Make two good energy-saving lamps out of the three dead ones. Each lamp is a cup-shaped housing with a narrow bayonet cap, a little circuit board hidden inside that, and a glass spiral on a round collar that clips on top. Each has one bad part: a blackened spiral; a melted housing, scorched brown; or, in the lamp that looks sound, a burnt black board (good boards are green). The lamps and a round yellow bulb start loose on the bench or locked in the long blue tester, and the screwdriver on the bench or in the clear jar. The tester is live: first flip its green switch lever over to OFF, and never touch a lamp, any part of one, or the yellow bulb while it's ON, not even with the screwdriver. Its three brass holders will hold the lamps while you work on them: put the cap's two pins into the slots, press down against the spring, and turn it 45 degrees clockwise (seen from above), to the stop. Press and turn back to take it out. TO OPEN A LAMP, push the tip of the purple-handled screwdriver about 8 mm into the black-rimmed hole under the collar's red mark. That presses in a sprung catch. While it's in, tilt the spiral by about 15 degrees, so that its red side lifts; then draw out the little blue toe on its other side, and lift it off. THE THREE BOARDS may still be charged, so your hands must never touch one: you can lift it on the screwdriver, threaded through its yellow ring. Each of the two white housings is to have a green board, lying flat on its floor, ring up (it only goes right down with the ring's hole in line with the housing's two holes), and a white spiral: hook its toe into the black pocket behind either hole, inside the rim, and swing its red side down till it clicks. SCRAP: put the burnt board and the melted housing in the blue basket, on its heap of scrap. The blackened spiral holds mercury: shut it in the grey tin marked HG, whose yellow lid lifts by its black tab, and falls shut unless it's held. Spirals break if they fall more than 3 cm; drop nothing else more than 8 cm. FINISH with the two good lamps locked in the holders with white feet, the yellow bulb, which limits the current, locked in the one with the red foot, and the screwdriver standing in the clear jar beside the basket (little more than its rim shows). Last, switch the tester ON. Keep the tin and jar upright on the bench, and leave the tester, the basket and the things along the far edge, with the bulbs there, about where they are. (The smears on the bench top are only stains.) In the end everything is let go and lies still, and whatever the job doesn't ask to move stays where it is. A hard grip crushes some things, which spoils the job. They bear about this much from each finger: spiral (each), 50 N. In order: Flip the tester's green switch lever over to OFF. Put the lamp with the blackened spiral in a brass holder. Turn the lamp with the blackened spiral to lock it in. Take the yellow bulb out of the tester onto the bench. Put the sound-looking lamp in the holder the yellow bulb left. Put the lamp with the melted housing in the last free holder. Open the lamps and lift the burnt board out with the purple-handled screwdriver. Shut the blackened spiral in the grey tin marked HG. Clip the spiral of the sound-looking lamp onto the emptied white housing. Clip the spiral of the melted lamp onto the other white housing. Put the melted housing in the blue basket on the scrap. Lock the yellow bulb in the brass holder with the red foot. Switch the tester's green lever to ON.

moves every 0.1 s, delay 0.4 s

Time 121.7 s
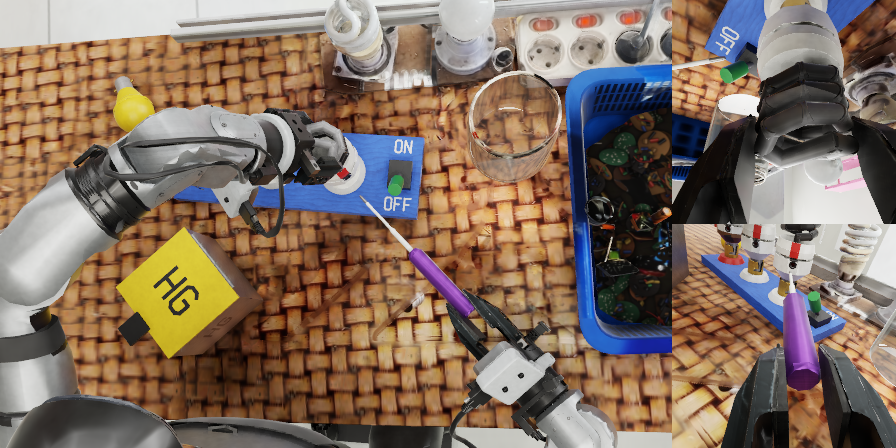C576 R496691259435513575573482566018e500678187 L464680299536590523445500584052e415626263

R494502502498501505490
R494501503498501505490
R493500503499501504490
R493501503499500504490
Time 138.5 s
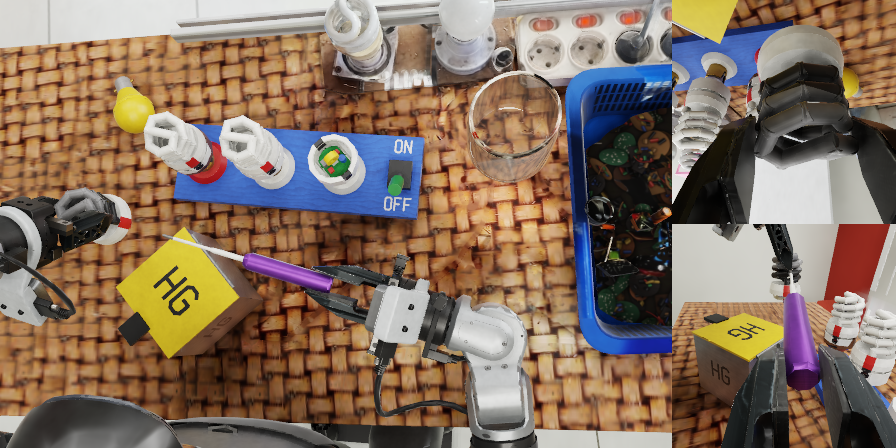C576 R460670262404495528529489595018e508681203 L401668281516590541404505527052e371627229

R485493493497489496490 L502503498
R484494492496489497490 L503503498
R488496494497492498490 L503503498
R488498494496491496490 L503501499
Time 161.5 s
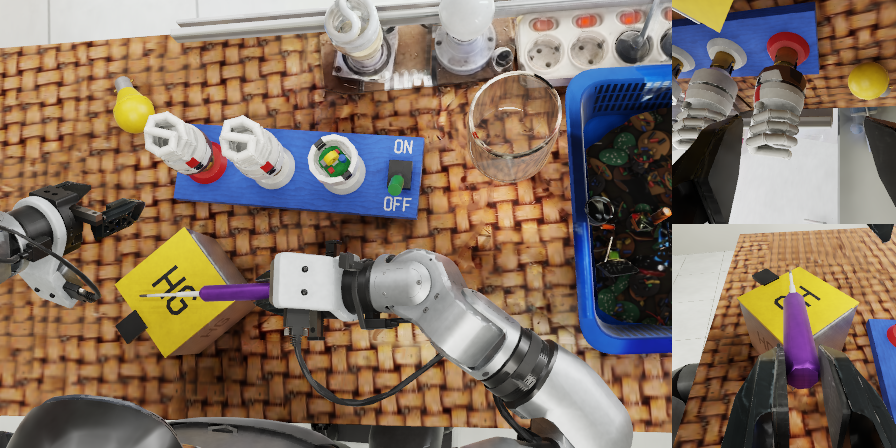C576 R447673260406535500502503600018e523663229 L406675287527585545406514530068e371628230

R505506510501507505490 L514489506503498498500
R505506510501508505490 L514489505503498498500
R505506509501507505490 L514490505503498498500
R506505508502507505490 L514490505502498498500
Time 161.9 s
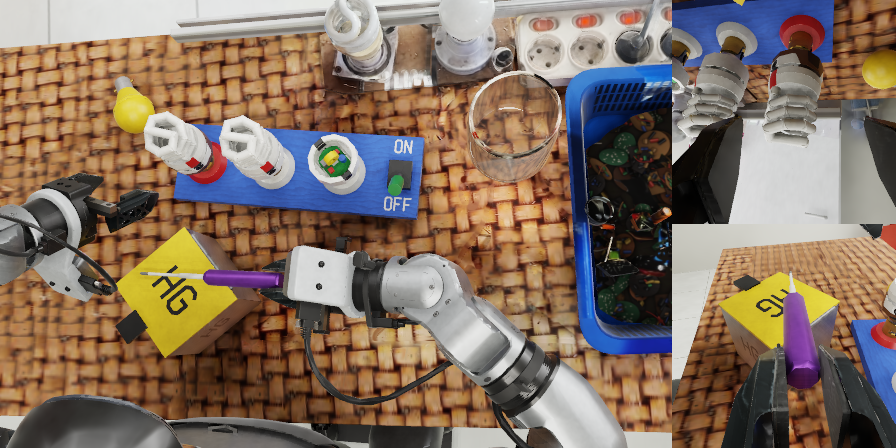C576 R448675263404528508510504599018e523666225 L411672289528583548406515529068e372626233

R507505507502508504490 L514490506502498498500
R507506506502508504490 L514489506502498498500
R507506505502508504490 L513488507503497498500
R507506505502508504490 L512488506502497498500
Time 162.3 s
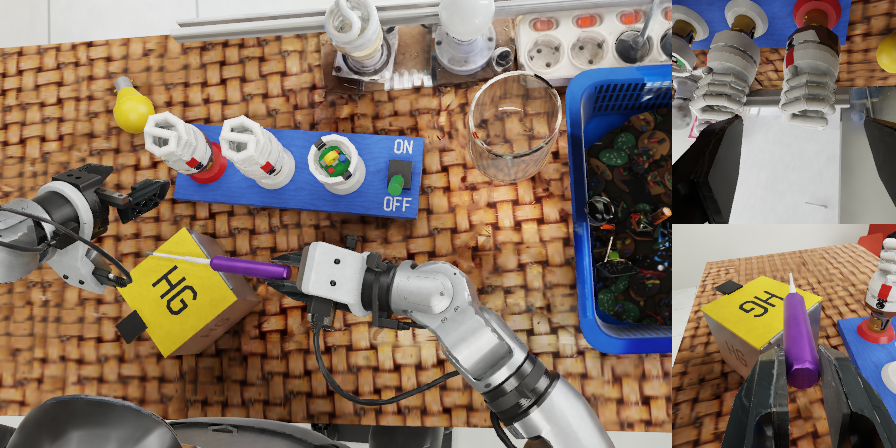C576 R449677265404522516517506598018e522669221 L415669291528582550405515528068e373625235

R508506503502508503490 L512489506502497499500
R508505503502508502490 L513490506502497499500
R509506502502508502490 L514491507502496499500
R509506501502508502490 L514490508502495499500
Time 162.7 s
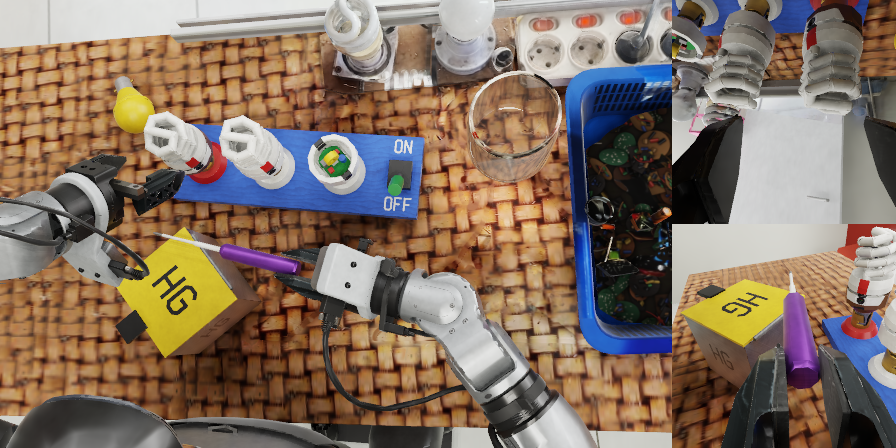C576 R451680267405516526527507596018e520671216 L421666293528580553405515527068e376622238

R509506500502508502490 L513490507502496499500
R510506498502509501490 L512493507501495500500
R511507497502509501490 L512497506500494501500
R512507496502510500490 L514499506499493501500
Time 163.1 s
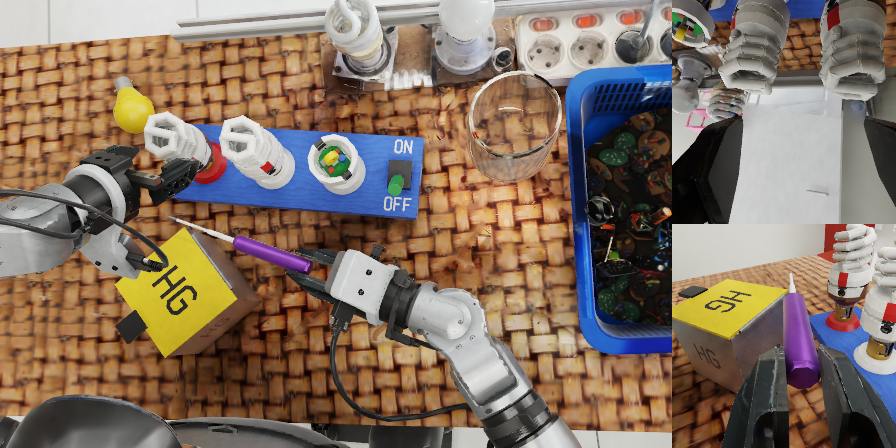C576 R454682268407513536537507593018e519672210 L426664294526579555404514525068e378620241

R513506495503510500490 L513500506499492501500
R513507494502510500490 L510503505498493501500
R513506493503509499490 L506505504498493502500
R513507492502509499490 L504507503497493502500
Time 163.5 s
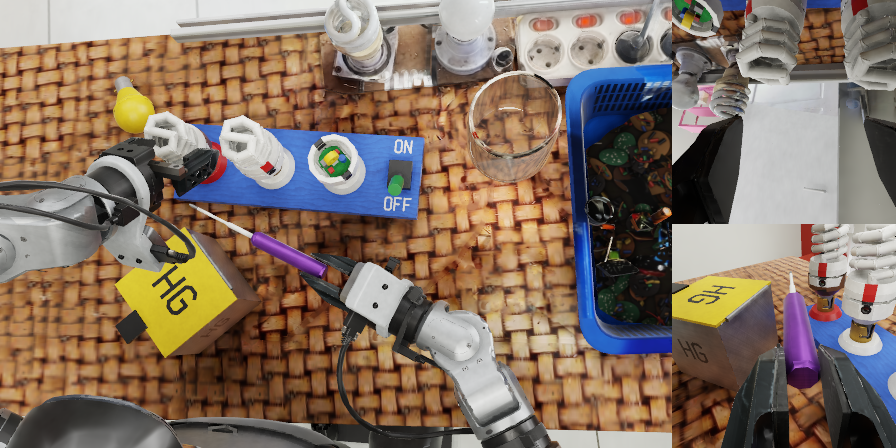C576 R457685268411511545546508589018e518673205 L430663296523579556403513522068e382618244

R512506492502509498490 L503507503497494503500
R509504493502507499490 L502506503498495502500
R508504493502506499490 L500505502498495502500
R508504493502506499490 L499505502498495502500
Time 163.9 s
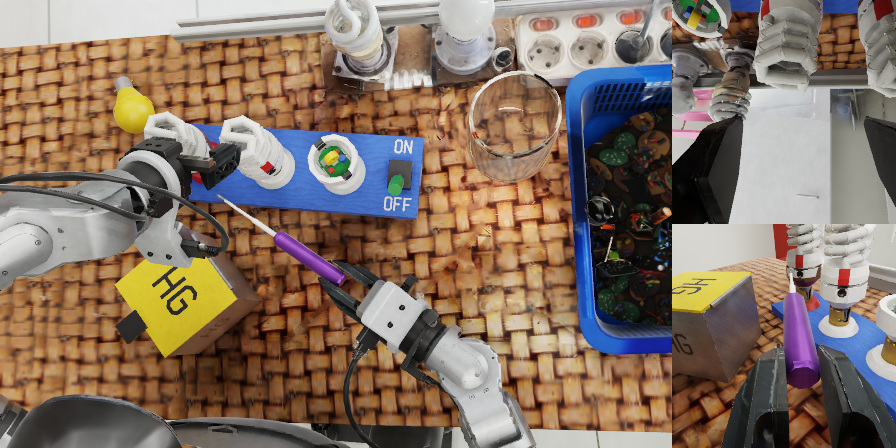C576 R462688266419510557558506581018e516672197 L436665297517582555402510516068e388616249

R508505492501506499490 L499505502498495502500
R507505492501505498490 L499505502498495502500
R506505493500504499490 L498505502499495501500
R505504493500504499490 L498504502499496501500
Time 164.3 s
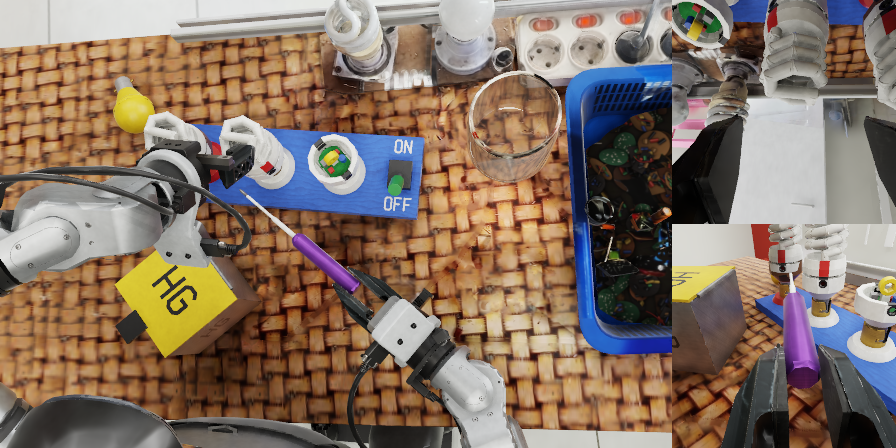C576 R466689265425509565566504575018e514671192 L438668297513584553401508512068e392616252

R504504493500503499490 L498503502499496501500
R504504493500503499490 L499503501498497502500
R502503495 L498502502499497501500
R500503496500502499490 L497502502499497501500
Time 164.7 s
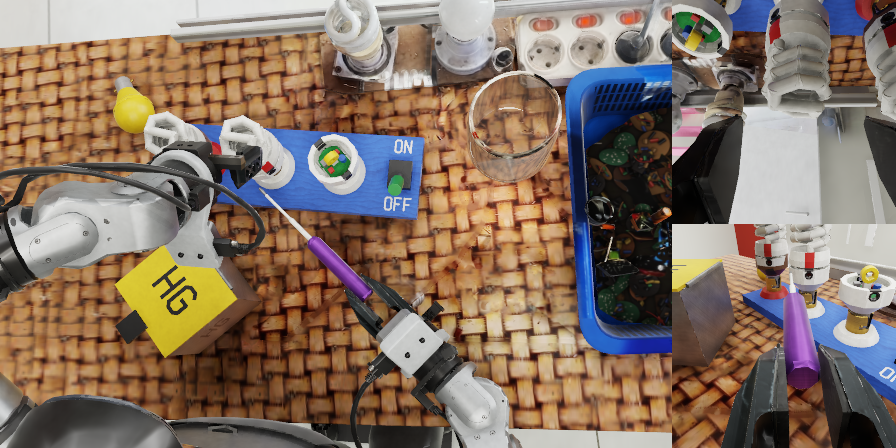C576 R469691263430510571571503570018e512670188 L439670297509585551401506509068e394616253

R499503497 L497502502499497501500
R498503497500501500490 L498503502499497502500
R498503497499501500490 L498503502499496501500
R497503498 L498503502499496501500
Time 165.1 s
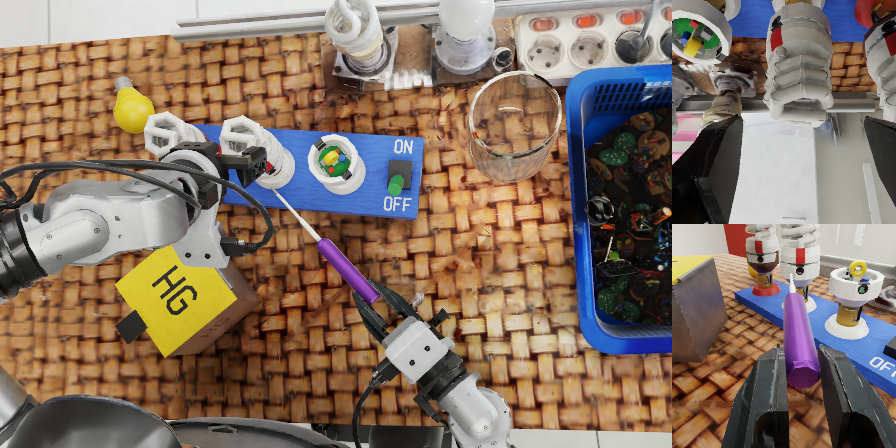C576 R471691262433510573574502567018e511669186 L440671296507587549400504507068e396617254

R497503497499501500490 L498502502499496501500
R496504497 L498502502500497502500
R496504498499501499490 L498503503500496502500
R496504497 L498503503499496502500
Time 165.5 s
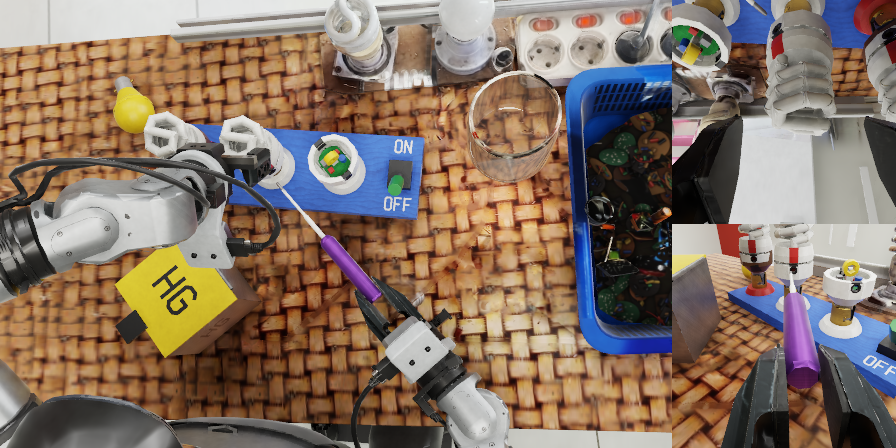C576 R472692263435509575576501565018e510670186 L440673296505588548400503506068e397617255

R496504497499501500490 L498503502499496501500
R496502498 L497502502499497501500
R496502497 L497501502
R496502496 L497500502
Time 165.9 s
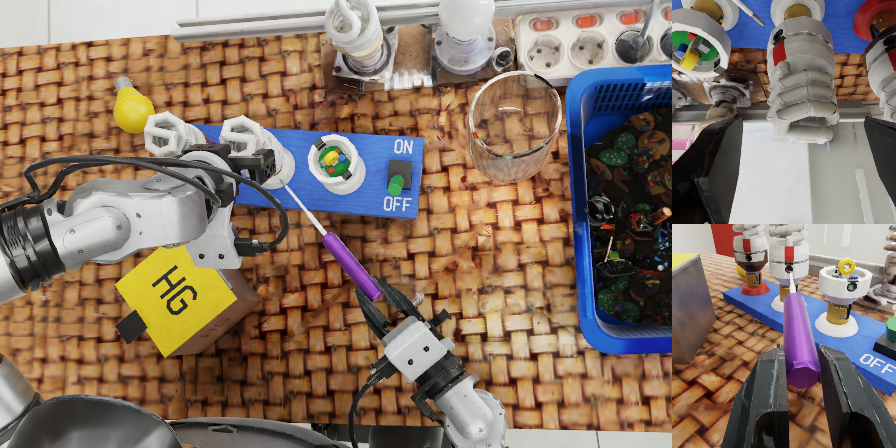C576 R472692263437510577577501563018e510670185 L441675296502588547400501504068e399618256

R496502496 L496499503
R496502496 L496498502
R496502496 L496498502
R497500497 L496498502
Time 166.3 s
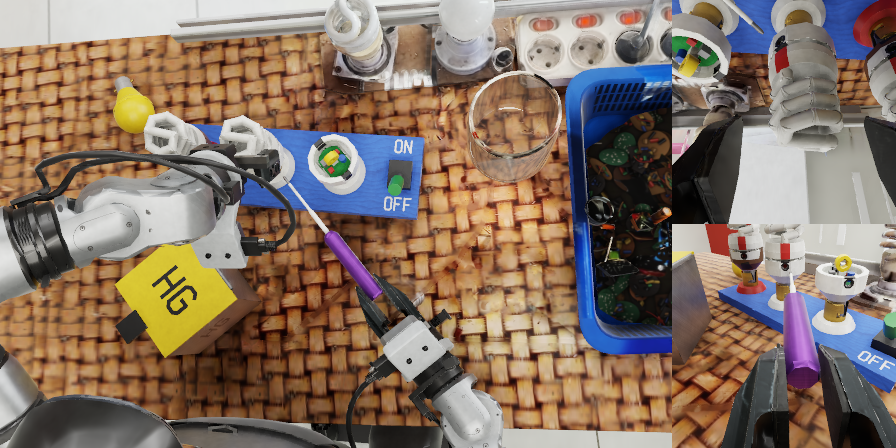C576 R472693264438510578579501562018e509671185 L441676296501589546400500502068e400618257

R498500498 L497498502
R498500499 L498498502
L499498501
hold
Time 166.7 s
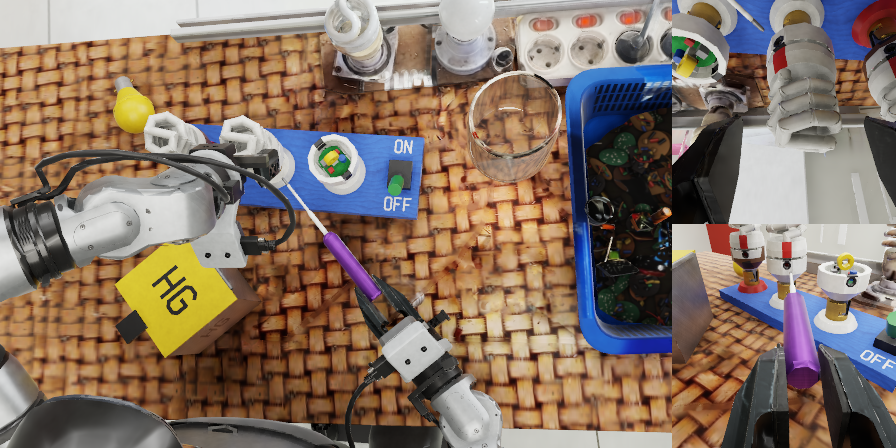C576 R471693263438510578578501562018e509671185 L441676296500589545400500501068e400618257

hold
hold
hold
R499500501 L500505503
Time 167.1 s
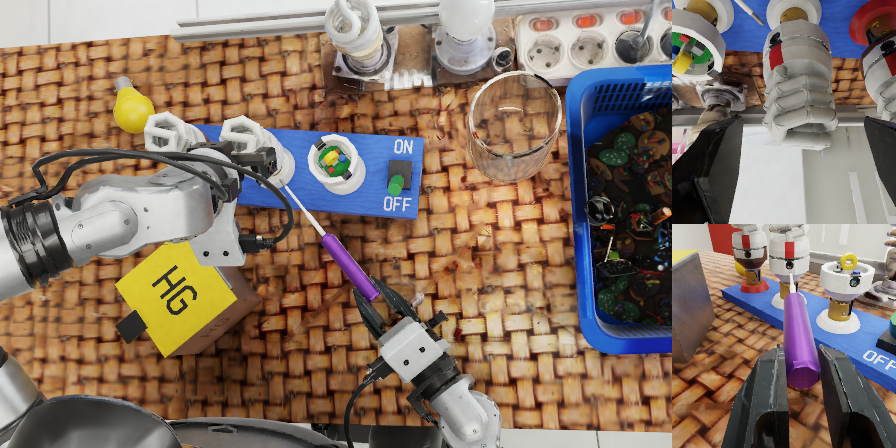C576 R471693263438510578578501563018e509671185 L440676297500589546400499501068e400618257

R499499501 L500509505500499500500
R498498502 L500511507
R498498503 L501510507
R498498503 L501509506
R499498503 L501509506501500500500
R499498503 L501508505
R499498503 L501507505
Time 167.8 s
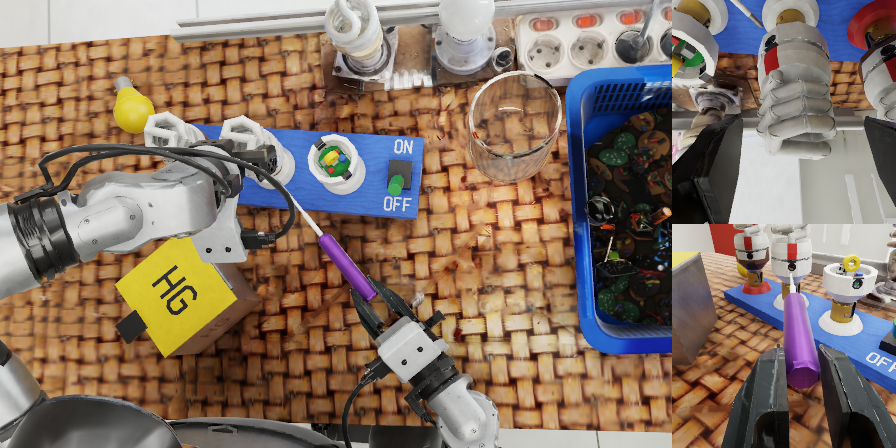C576 R470693263437510577578501563018e509671185 L440678298499589545400499499068e401619258

R499498502 L501507505
R499498502 L501507504501500500500
R499499502 L501505503
R499499502 L501504503
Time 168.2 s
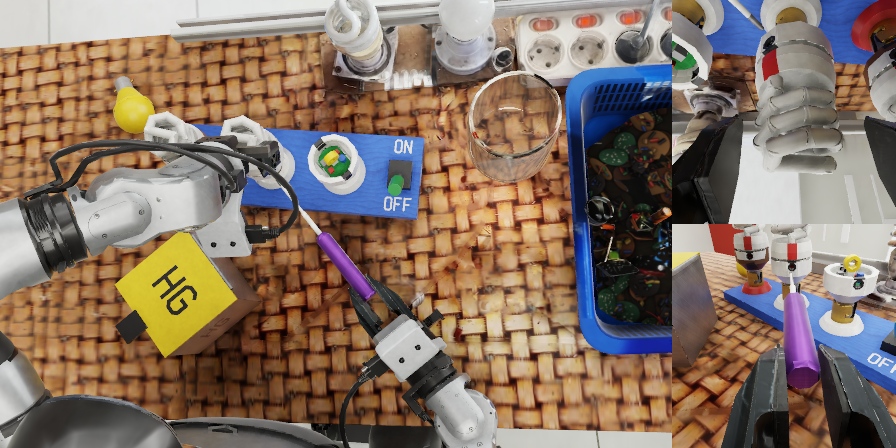C576 R470693264438511577578502563018e509671185 L440681300498589545400499498068e402621259

L501505503
L501506503
L501505502
L501505502
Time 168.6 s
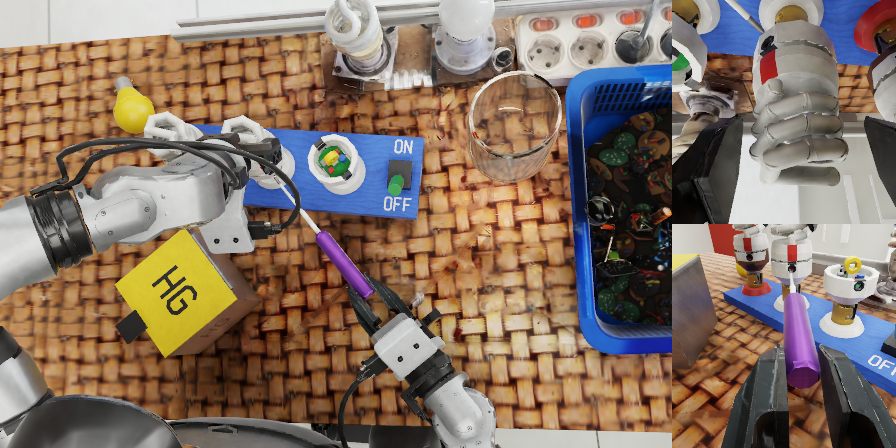C576 R469692264438511577578502563018e509671185 L440682301498589546400499498068e402622260

L501505503501500500500
L501505503
L502505503
L501505503
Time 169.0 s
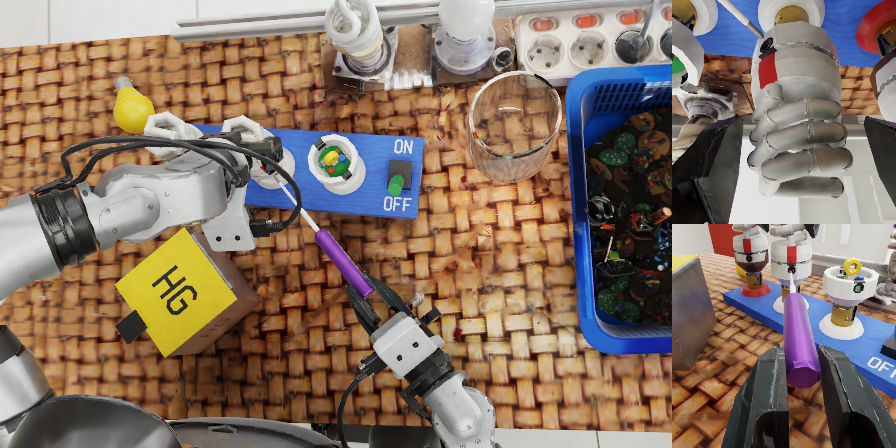C576 R469692264438510577578502563018e509671186 L440684301498589546400499498068e402623260

L501505503
L501504502
L502503501
L502502501
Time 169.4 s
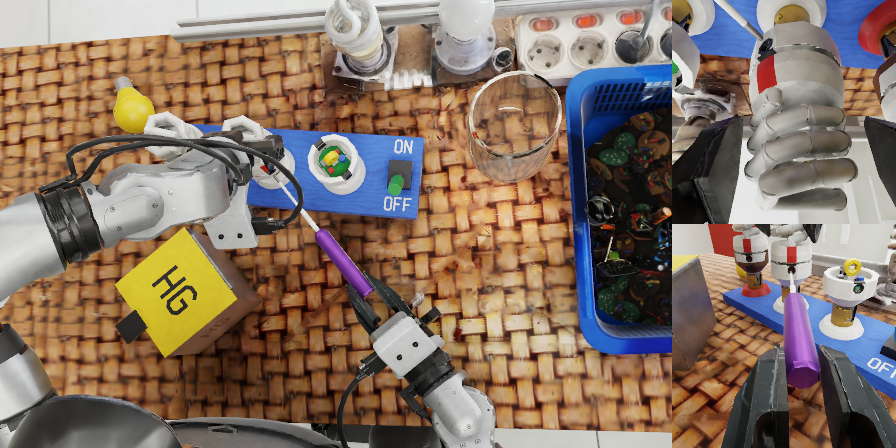C576 R469692264438510577578502563018e509671186 L439685302498589546400499497068e403624261

L501501501500500500472
L501501500500500500472
L501501499500501500481
L501501499500501500488
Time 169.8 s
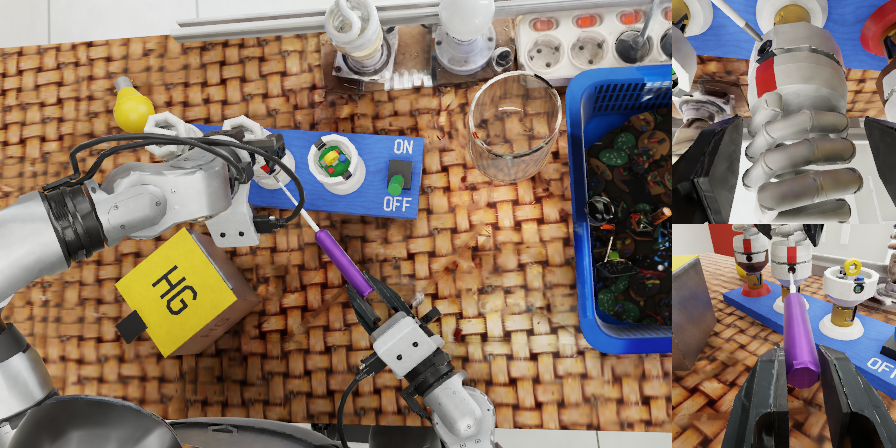C576 R469692264438510577578502563018e509671186 L440686303498589546400499497068e403624261

L501501499500501500488
L500501499500500500488
hold
hold
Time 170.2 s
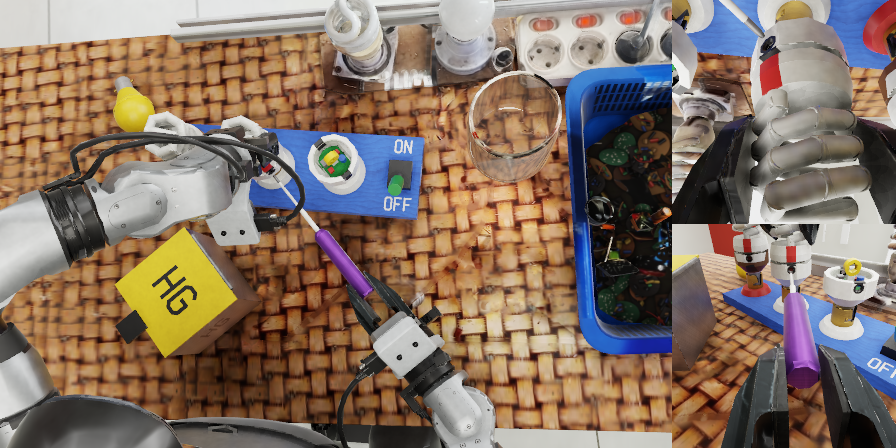C576 R469692264438510577578502563018e509671186 L440686303498588547400500497052e403624261

hold
hold
hold
hold
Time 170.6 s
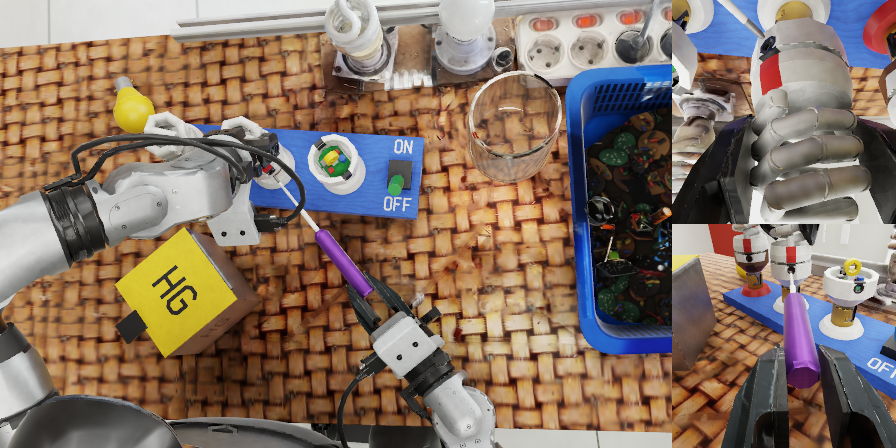C576 R469692264438510577578501563018e509671186 L440686303498588547400499497052e403624261

R500500501
hold
R499501502
R499501502
R499500502
R499501502
R499501502
R498500502
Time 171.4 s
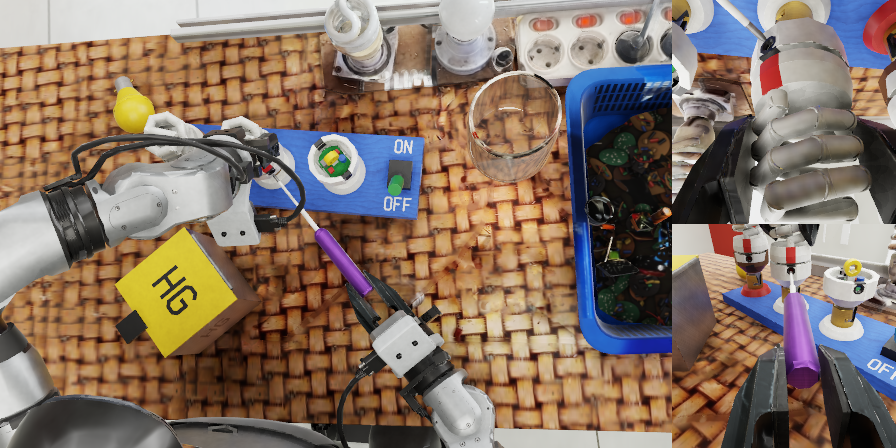C576 R469692265437510577578501563018e509672186 L440686303498588547400500497052e403624261

R498500502
R498500503
R497500504
R497500504
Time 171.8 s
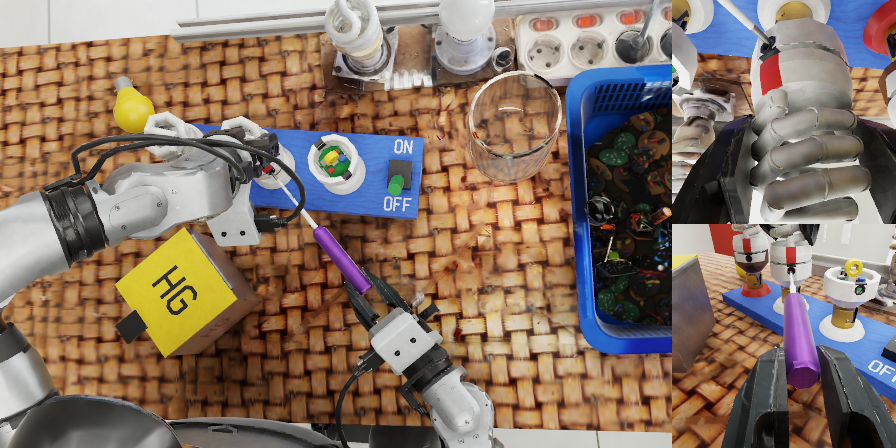C576 R469692265437511577578501563018e509672187 L440686303498588547400500497052e403624261

R497500504
R497500504
R498500502
hold
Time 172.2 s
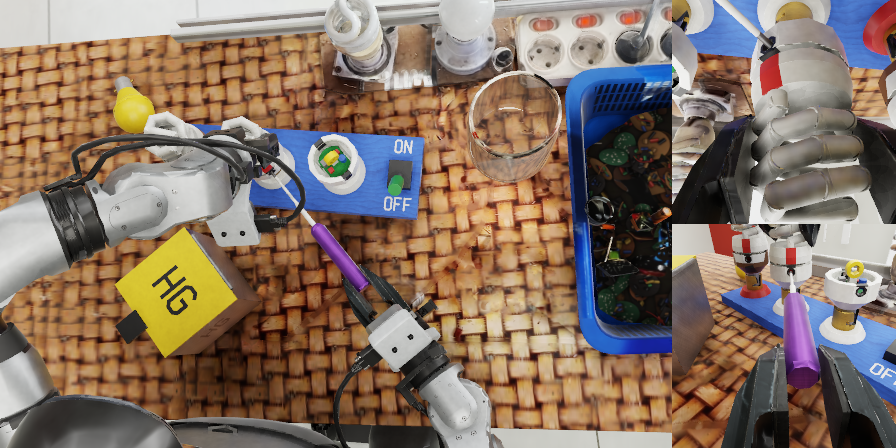C576 R468692266437511577578501563018e509673187 L440686303498588547400500497052e403624261

hold
hold
L500500501497500498490
L500500501494500496490
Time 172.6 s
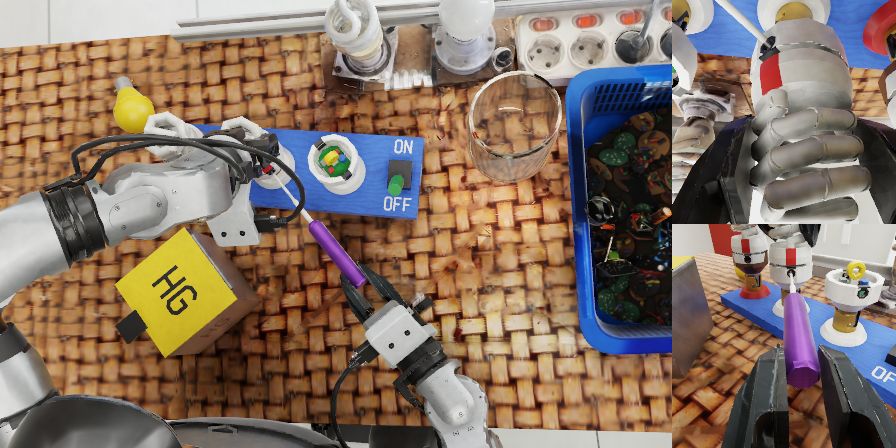C576 R467692267437511577578501563018e509673188 L440686303498588547400500497052e403624261

L499499502492500493490
L499499501491500492490
L499499501491500492490
L499499502491499493490
L499499502491499493490
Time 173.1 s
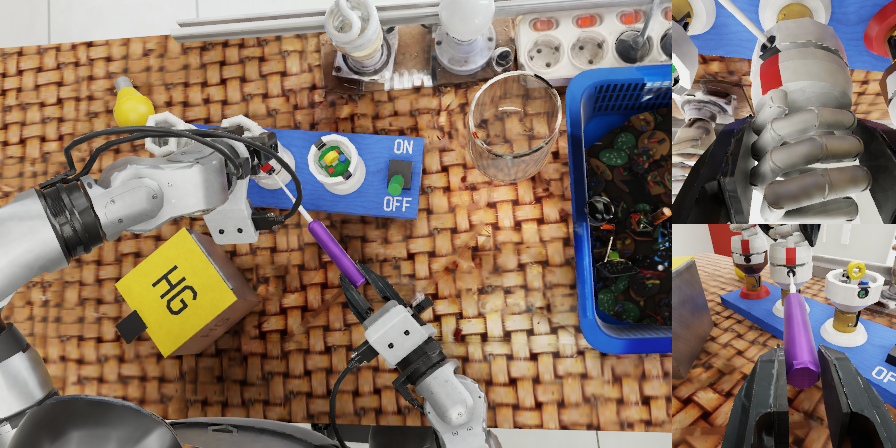C576 R467692267438511577578501563018e509673188 L440686304501590544400502497052e403625261

L500498502491500492490
L501499500494500495490
L503499498497500497490
L503499497
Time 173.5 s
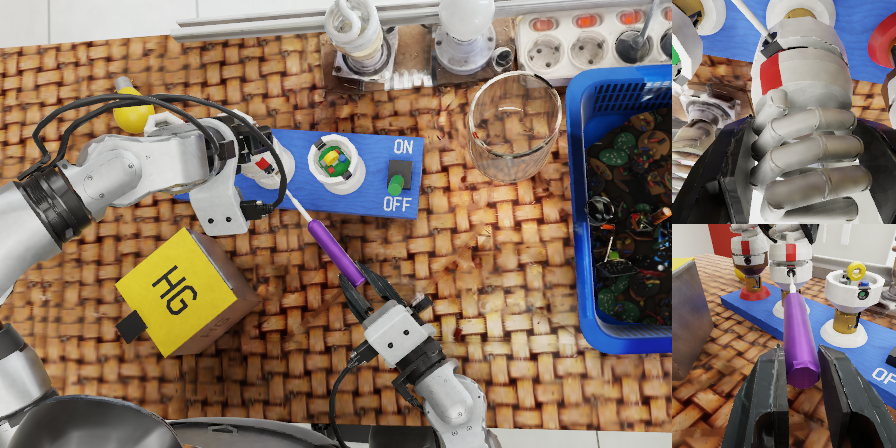C576 R467692267437510577578501563018e509673188 L439686304508593535401510496052e401626261

L504500496
L505499495
L505499496
L504499497
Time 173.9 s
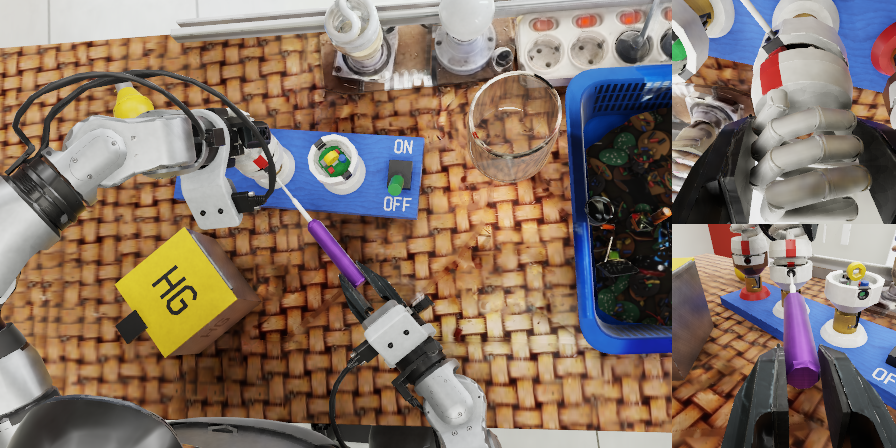C576 R467692267438510577578501563018e509673188 L439686304513595529401515495052e401627262

L503499499
L503499499
L502499499
L502499499
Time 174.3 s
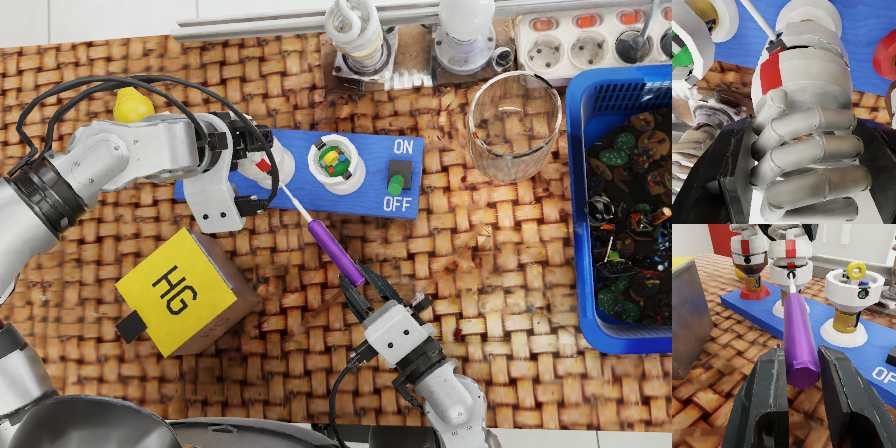C576 R467692267438511577578501563018e509673188 L439686303513595529401515495052e401626261

L502499499
hold
hold
hold
hold
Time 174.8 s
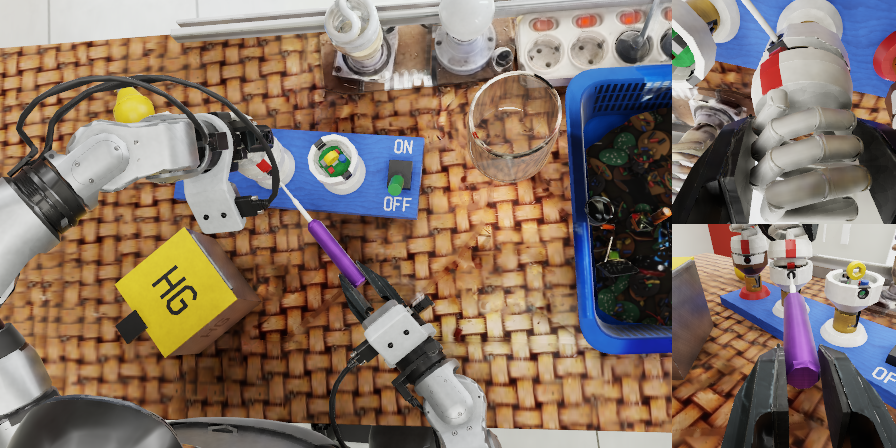C576 R467692267438511577578501563018e509673188 L440686303513595529401515495052e401626261

L501498500
L501497501
L500496501
L500496501
L500494501
L500493502
L500492503
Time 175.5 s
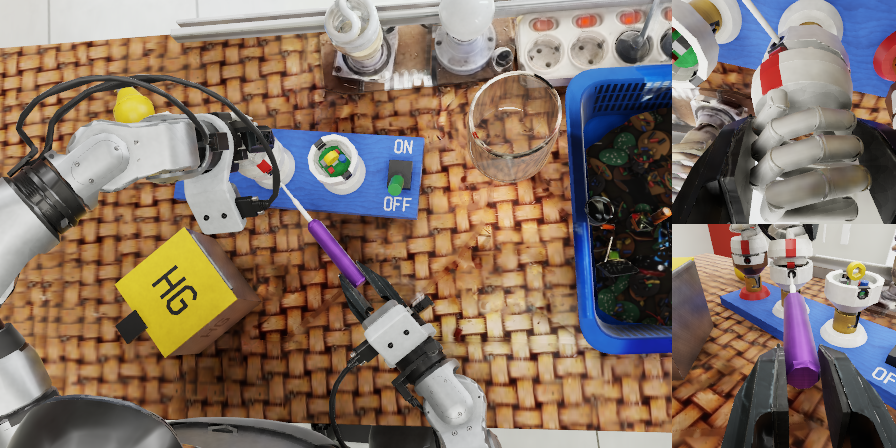C576 R467692267438510577578501563018e509673188 L440686303513595528401515495052e401626261

L500492503
L499491504
L499491504
L498491505
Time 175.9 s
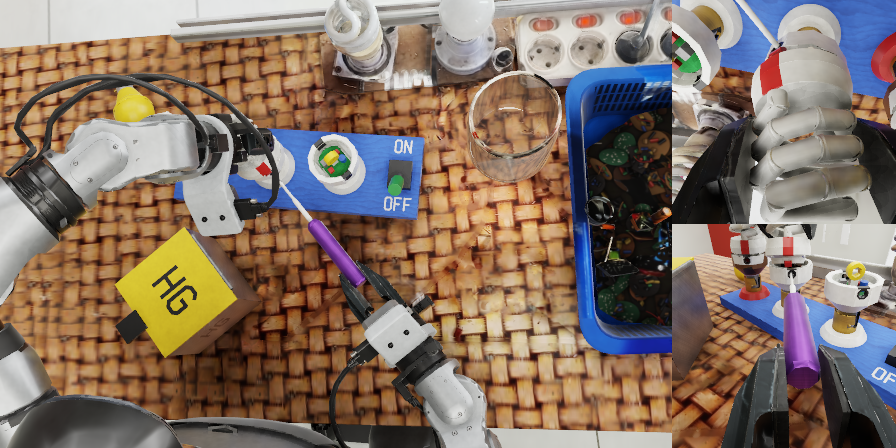C576 R467692267438510578578501563018e509673188 L440685302513595527401514497052e401626261

L498491505502498499490
L497491506502498500490
L497490506502498500490
L497491505
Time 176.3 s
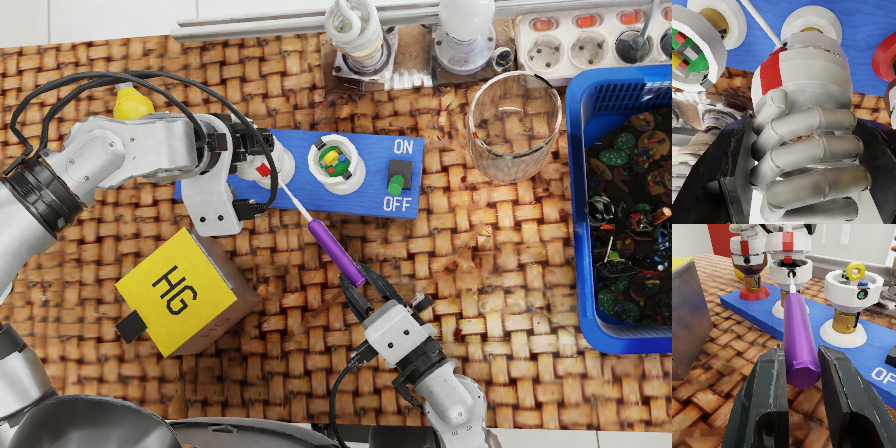C576 R467692267438510578578501563018e509673188 L440684302513596526401515497052e401625261

L498491505
L498491505
L498492505502498499490
L498494505
